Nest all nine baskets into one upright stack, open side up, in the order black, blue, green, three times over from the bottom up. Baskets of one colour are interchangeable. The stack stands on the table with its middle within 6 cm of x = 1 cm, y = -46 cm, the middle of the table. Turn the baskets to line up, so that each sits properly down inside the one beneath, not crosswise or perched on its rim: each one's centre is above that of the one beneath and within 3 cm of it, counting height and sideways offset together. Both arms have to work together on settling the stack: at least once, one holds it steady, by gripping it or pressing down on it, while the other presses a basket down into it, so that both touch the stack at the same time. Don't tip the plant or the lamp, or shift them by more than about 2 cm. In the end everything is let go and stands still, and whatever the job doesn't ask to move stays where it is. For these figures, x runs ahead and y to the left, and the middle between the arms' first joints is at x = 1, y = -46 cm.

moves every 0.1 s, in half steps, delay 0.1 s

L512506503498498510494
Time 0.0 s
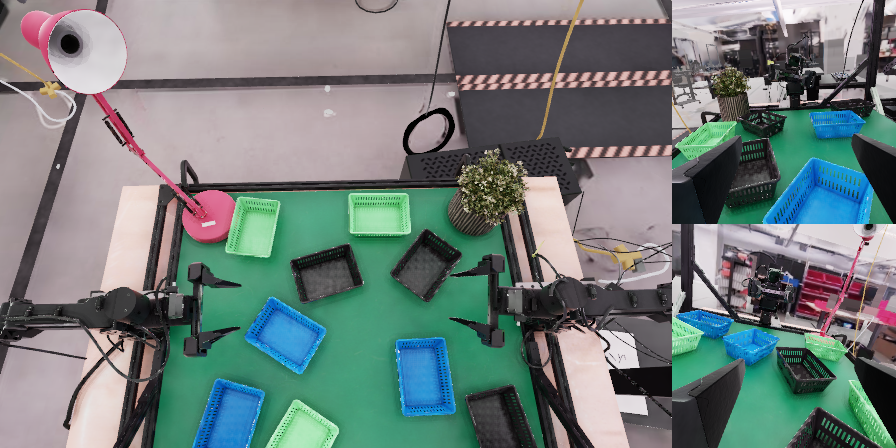C567 R557694297400500507507477597079 L453693292600498508508505400079

L523512504496496518494
L534516507494492528491
L542520510493490536493
L545522512494490539490
L545524512494490537493
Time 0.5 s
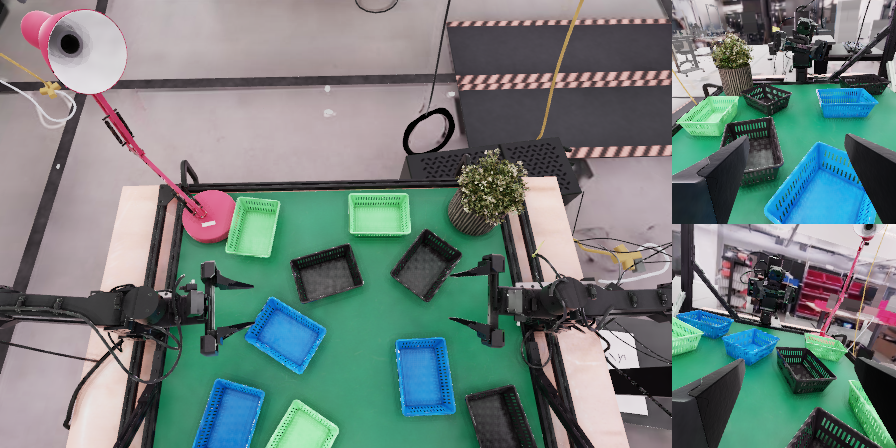C567 R557694297400500507507477597079 L460697294597521514513503401067

L544526509494488539491
L544524509494488539494
L543522511494490537490
L543522511496490538493
L543524511496490538490
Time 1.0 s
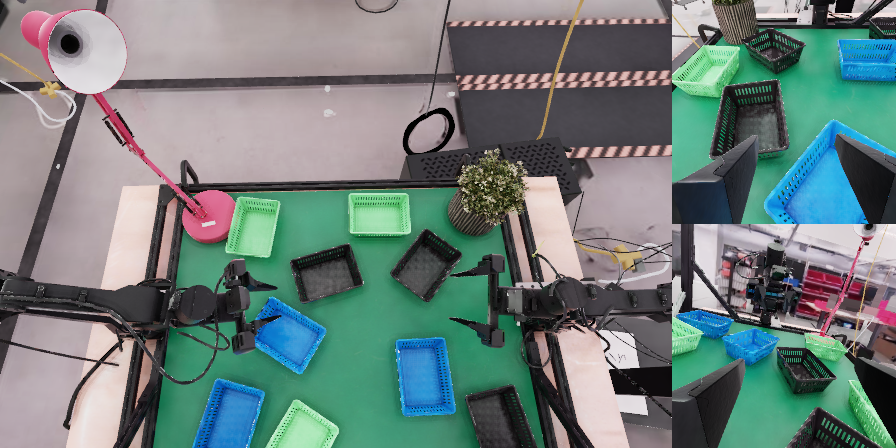C567 R557694297400500507507477597079 L471704296582553521521505402053

L544524509496490538493
L543524511496490538490
L542522510498490539494
L542524510498490539491
L542522510498490539493
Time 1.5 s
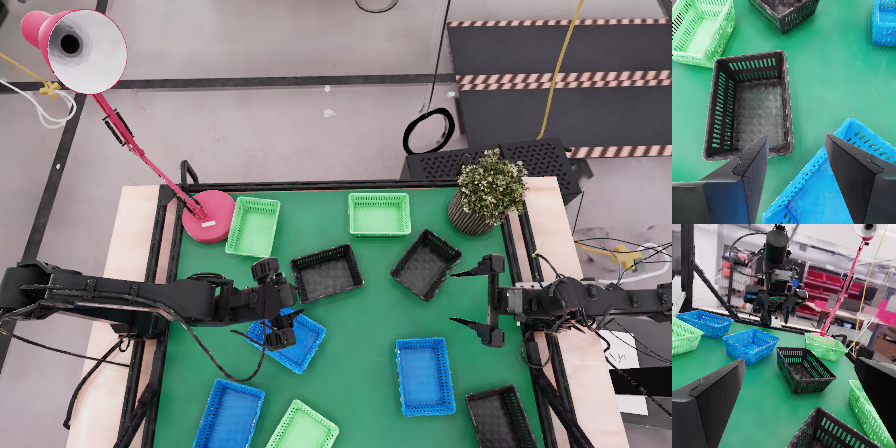C567 R557694297400500507507477597079 L482710298558578525527511404039

L542522508498490539490
L538522508500492535493
L524514506501494522500
L519512506500496520500
L520512505498496523500
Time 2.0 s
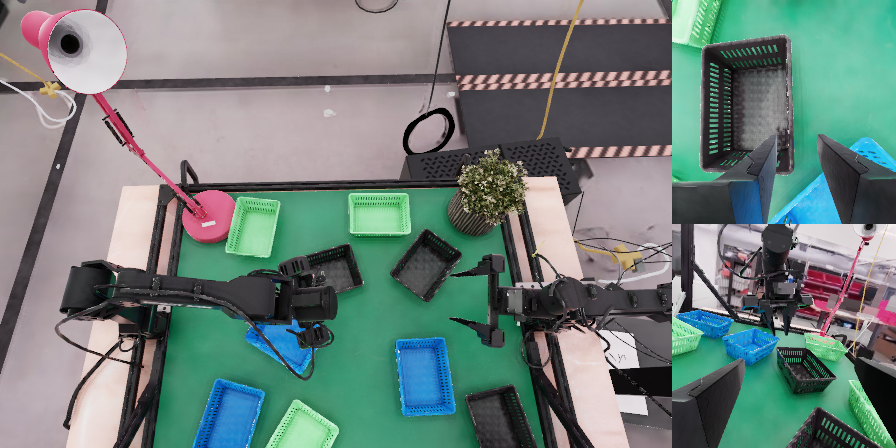C567 R557694297400500507507477597079 L491714300533590529529519406029

L518510504501496522500
L513506501500496515500
L510506502501496513500
L508506501501498513500
L508506501501498513500
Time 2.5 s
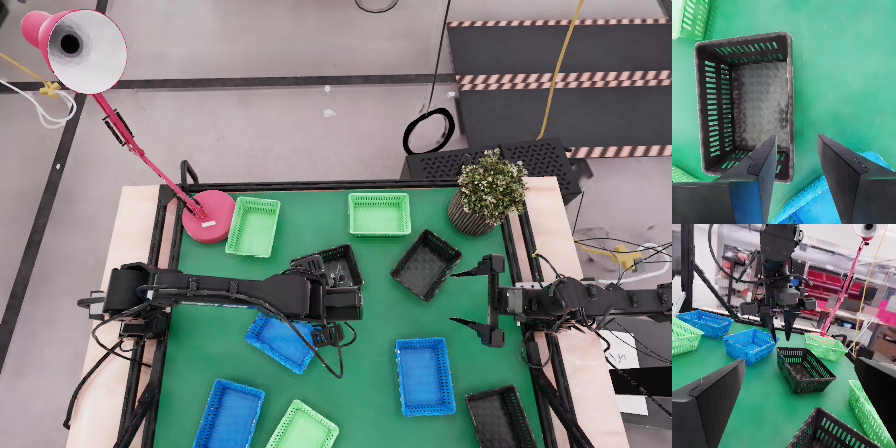C567 R557694297400500507507477597079 L494716301517594530529524407029

L507504503500498511500
L505504502500498509500
L506506501500498509500
L506504501500498511500
L506502501499500506500
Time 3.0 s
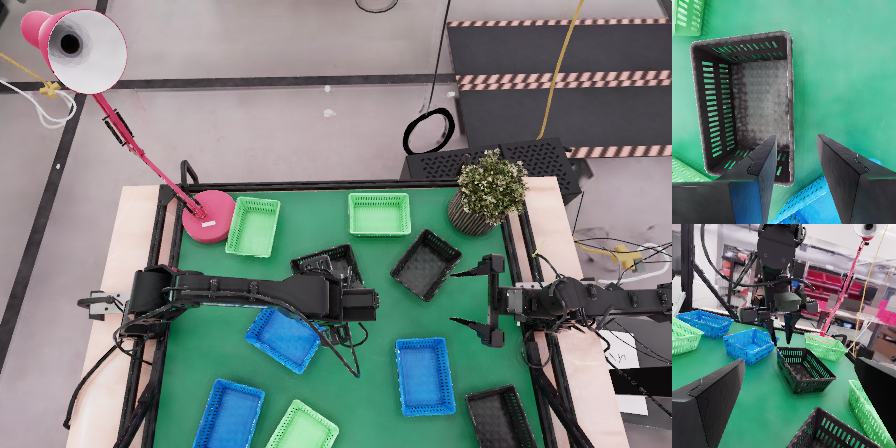C567 R557694297400500507507477597079 L496717302508595530528527408029

hold
hold
hold
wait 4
L503512508
L508522517500498500500
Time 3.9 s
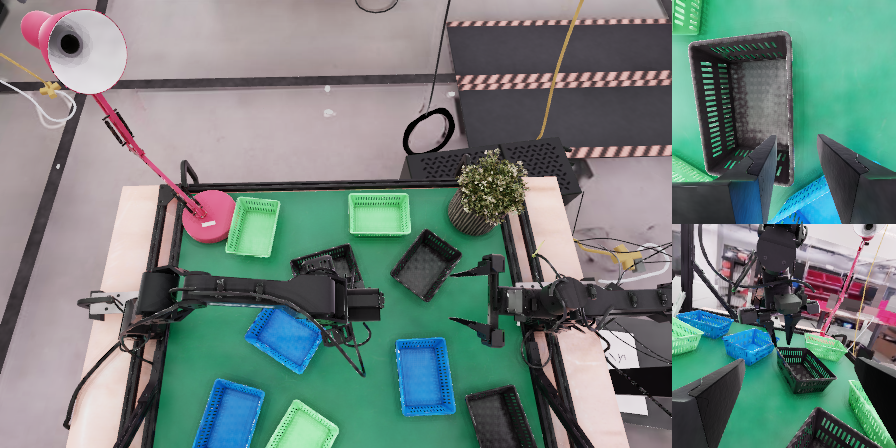C567 R557694297400500507507477597079 L497718302506595530528527408029

L507532519
L505534513
L503534512500498500500
L504532511
L501526507500498500495
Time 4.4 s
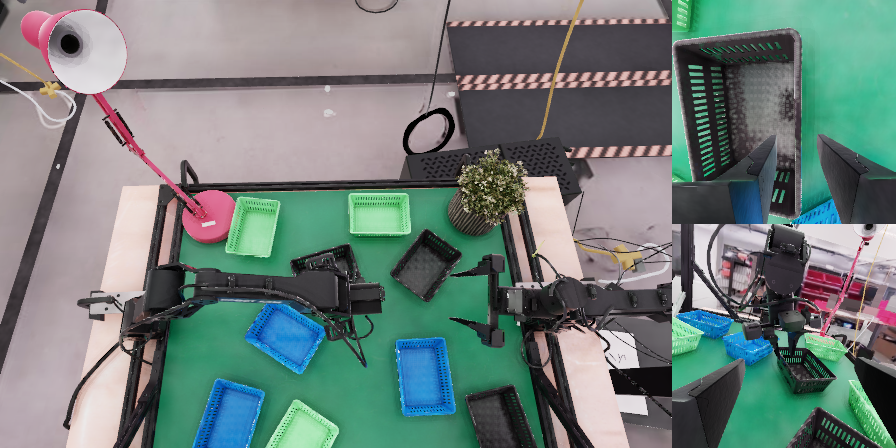C567 R557694297400500507507477597079 L498726306505595530529527408029

L500520504500500500495
L500512504500500500495
L501508503
L502502501501500498476
L501502503500500500477
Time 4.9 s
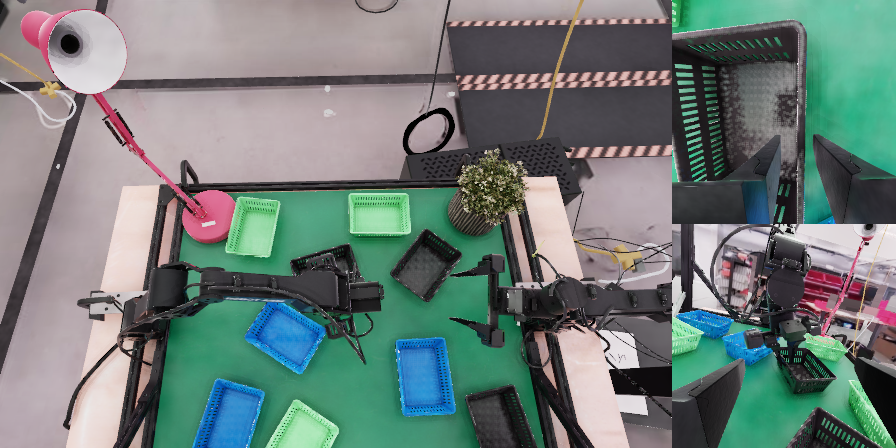C567 R557694297400500507507477597079 L498730307505595530530527408017

L502500501500500500489
L502500501500500500495
L500482500500500500495
L500464500501500498495
L508434493
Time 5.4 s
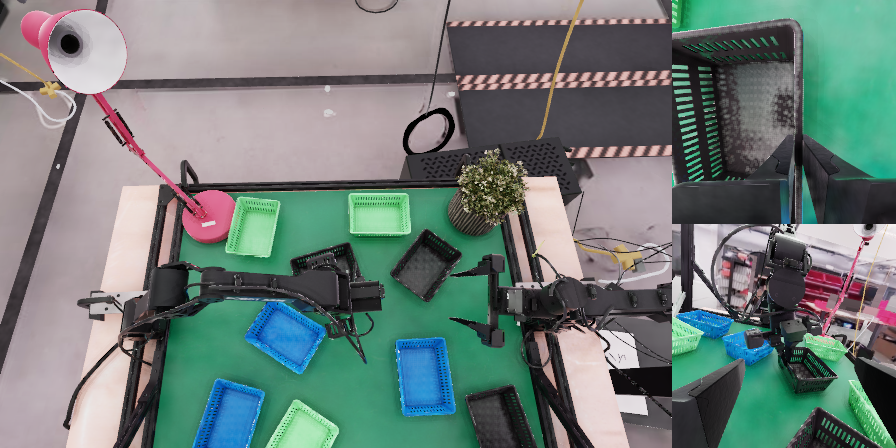C567 R557694297400500507507477597079 L498728307505595530529527408005

L513412486
L522414475
L528430467
L521462477
L508488493
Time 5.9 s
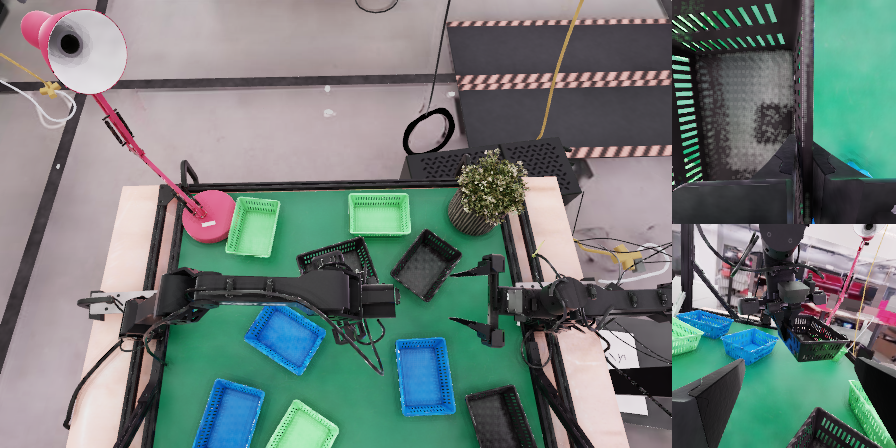C567 R557694297400500507507477597079 L503710301506595530529527408002

hold
hold
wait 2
R497504488495496491495 L498498499498506499498
R495510476490494484495 L495500496498512499498
R494514460485490474491 L493502492500522500498
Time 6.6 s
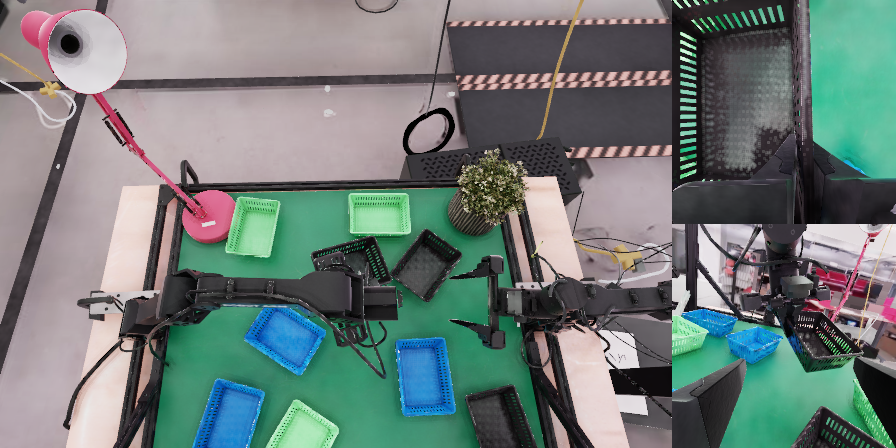C567 R557695295400503505504479598077 L503710301506595530527527408002

R493520453484490467494 L493502492500526500498
R492518448487490466491 L493502492500528500498
R492520448487490466494 L493502492500528500498
R492522448490492465491 L493502492499528502498
R492520450491494465494 L493502492497528501498
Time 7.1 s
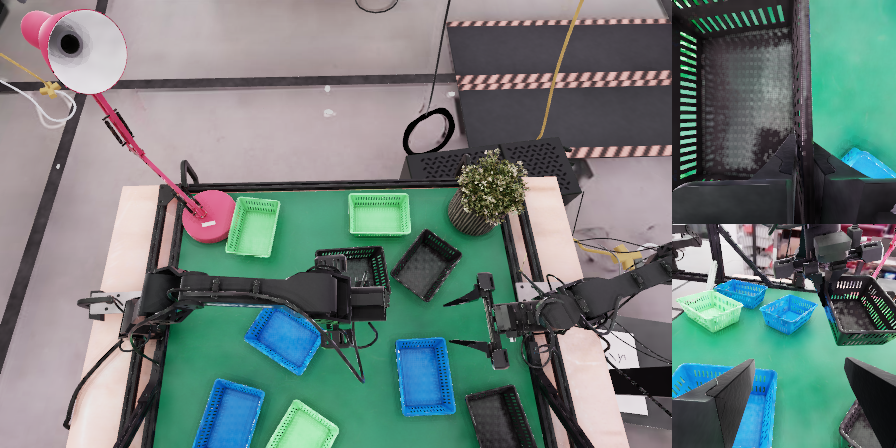C567 R555699283405531494491492599063 L501711299512595527506526404002

R492520448496494465492 L493502492498528499498
R494520449496496465494 L494502495500528500498
R495520447498498466491 L493500497500528500498
R494520449500500467494 L495500496500528500498
R492518448504500467492 L495502496500526500498
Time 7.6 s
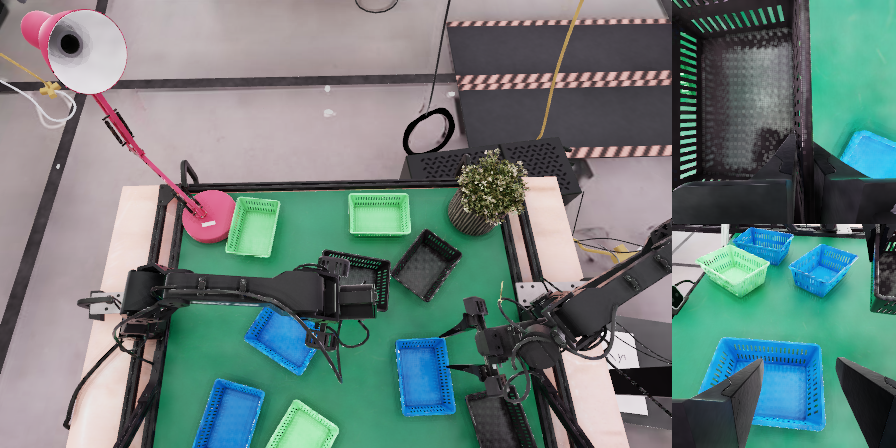C567 R554705270420559489486499599051 L499711298518596521482525405002

R492518450506502468494 L495502496500528500498
R494518449507502470491 L495502498500528500498
R494518449509504471494 L496502498500528500498
R494518449510504472492 L496502498499528502498
R494518449512504473494 L496502498499528502498
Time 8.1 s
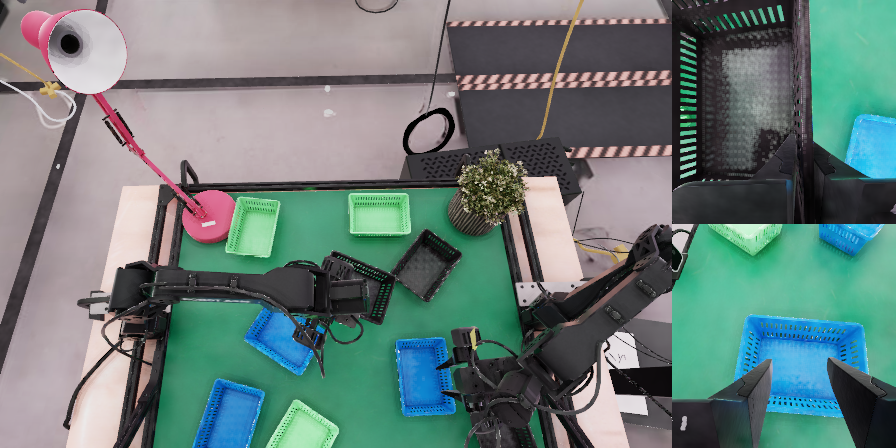C567 R552710257439579495487496599038 L498712297522596516460524411002

R494520449514506473492 L496502498500528500498
R494518454515506476494 L499502497500524500498
R495512472509504484500 L499502497499516502498
R496508479510504487500 L500500500500514500498
R497508477512506488500 L499500502500516500498
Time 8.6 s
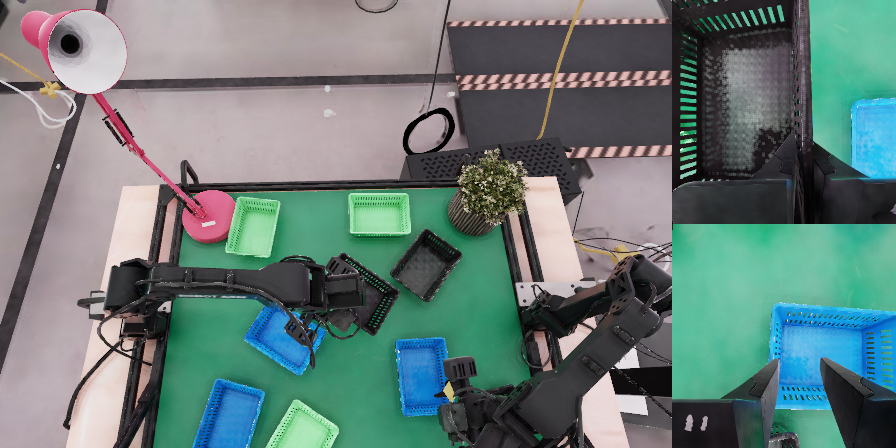C567 R551714247455589506490488599029 L498712297524597511443522421002

R500508476512506488500 L499500502502518501498
R499508487508504493500 L500500500500512500498
R498506490505504494500 L500500500500510500498
R496504489506504492500 L500500500500508500498
R498502490508504493500 L500498500500508500498
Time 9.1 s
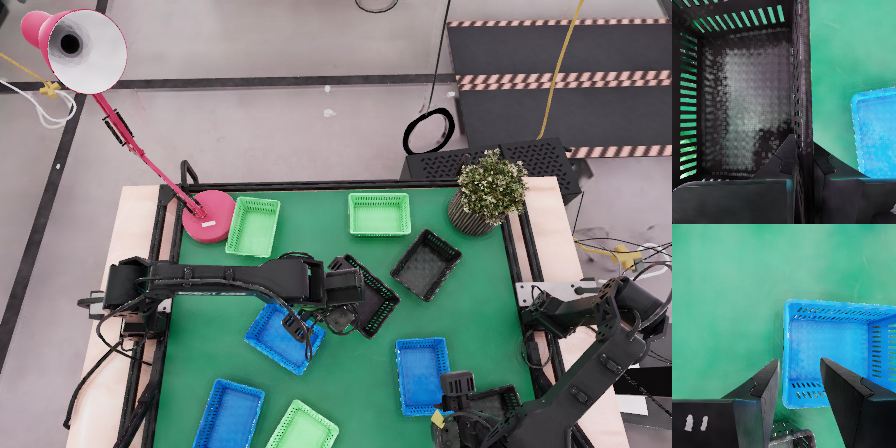C567 R550715242463592515493481598029 L498712297524597508435522428002

R500504491507502494500 L497502501499508502498
R500504491504502495500 L499500502500508500498
R499504493506502496500 L500500500500508500498
R500504491507502494500 L500500500500506500498
R501504494504502495500
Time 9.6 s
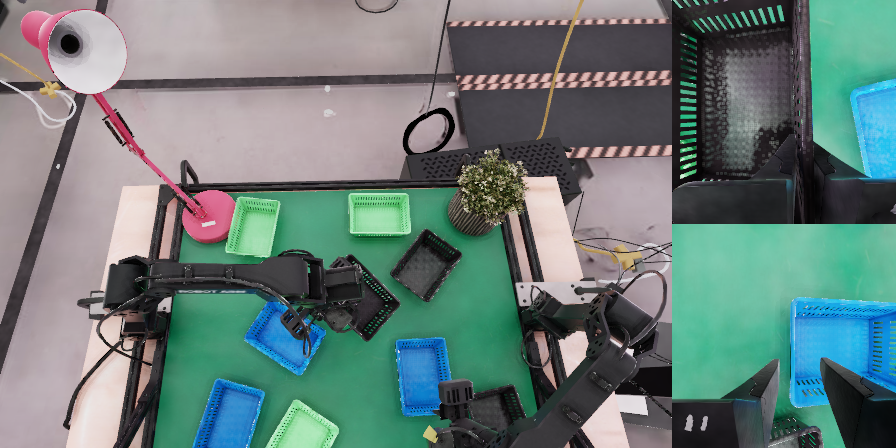C567 R550716240468592521494476597029 L498712297524597506430522432002

hold
hold
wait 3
R501510503 L500516500
R500522504 L500534500500502500498
R499528506 L500544500
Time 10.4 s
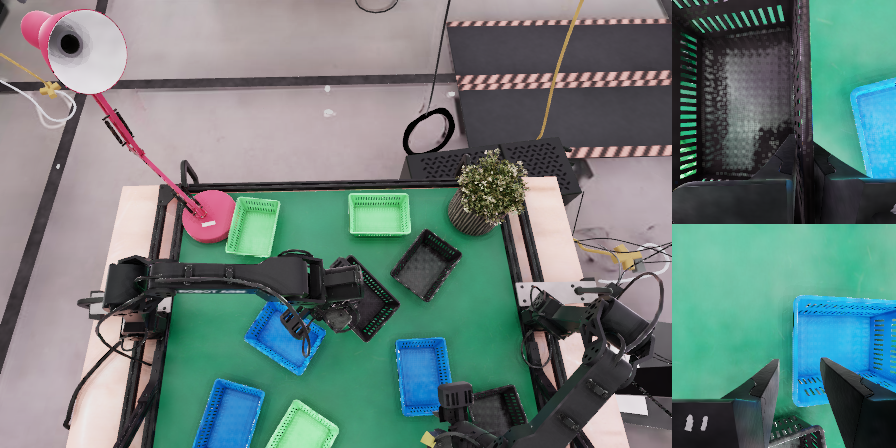C567 R550718240469593522494475597029 L498714297525597506429522433002

R497526507 L500544500
R497528507502500501500 L503544499
R497528507 L501544498
R495530506502500501495 L500540500500502500498
R494532508503502499495 L500538500
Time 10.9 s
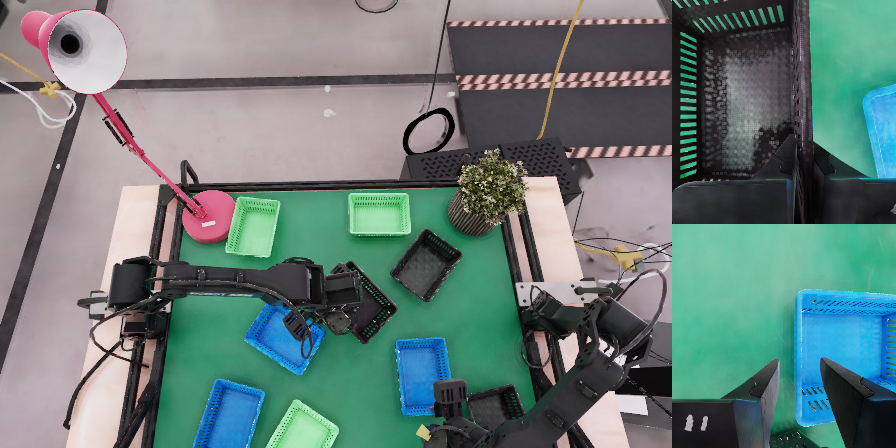C567 R550725241469592523495474597028 L498725298525597505429522433002

R497526507 L501528498
R498520505 L500522500
R497512503 L500514500
R497510503 L500510500
R499504502500498500476 L500506500500500500517
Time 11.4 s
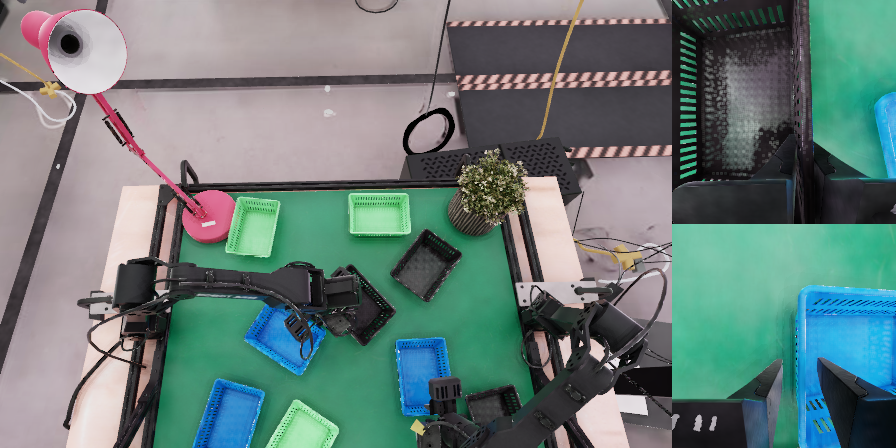C567 R549730243470592524495474596025 L498730298525597505428522434002

R502504501500498500476 L500502500500500500517
R500502500500500500488 L498500499499500502518
L498498499500500500507
R499482502 L499492497500500500509
R499464502 L496486498500500500506
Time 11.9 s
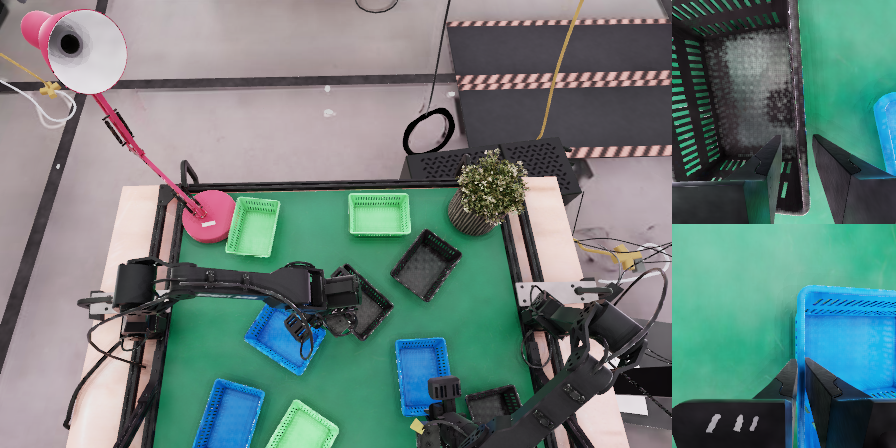C567 R549730243470592524495474596005 L497730297525597505428522434023

R488432512 L489458486
R478410525 L482434472
R463418538 L480432452
R457436547 L482444442
R471466531 L490472463
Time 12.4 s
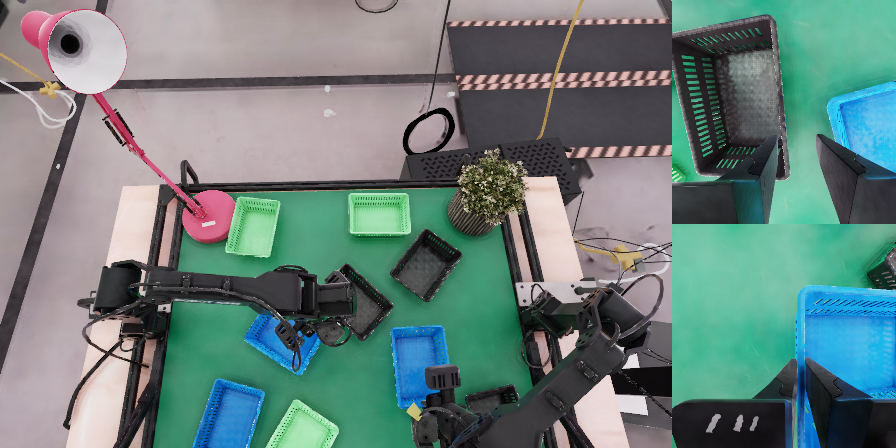C567 R543713249470592524495474596005 L494718290525597505428522434027

R491488509 L496490489
hold
hold
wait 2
R492500512501492503497 L500502485495498502500
R488500523501486503497 L500500471490498502500
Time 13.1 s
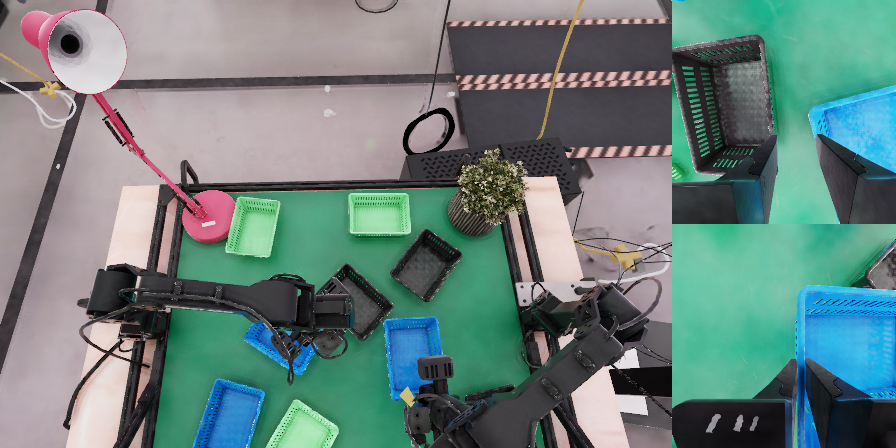C567 R541711252470592523494474596005 L494715287525597505428522434027

R483500534500478500497 L499500453485496504500
R479500543500474500497 L498500446484492506500
R477502547502470501497 L498500440483492508500
R477502547502470501497 L498500440483492508500
R476500548500472500497 L498500442482492510500
